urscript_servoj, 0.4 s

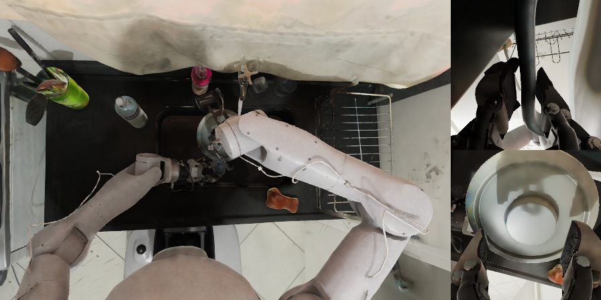R joints 21 -54 -20 -102 17 40 63, 423 -111 303, 16 7 -98, 42 -91 0, 81. L joints 58 -74 -28 -68 -84 35 -28, 309 -117 138, -3 -97 -24, 98 -8 20, 16. Camera 306 -8 1079, 8 -14 -99, -1 -99 14
servoj([0.3670, -0.9478, -0.3460, -1.7877, 0.2959, 0.6903, 1.1043]) # right
rq_move(84) # right
servoj([1.0205, -1.2835, -0.4924, -1.1794, -1.4600, 0.6163, -0.4882]) # left
rq_move(222) # left

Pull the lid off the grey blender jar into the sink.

servoj([0.3468, -0.9462, -0.3536, -1.7831, 0.2878, 0.6847, 1.0854]) # right
rq_move(85) # right
servoj([1.0201, -1.2831, -0.4913, -1.1757, -1.4583, 0.6166, -0.4884]) # left
rq_move(255) # left
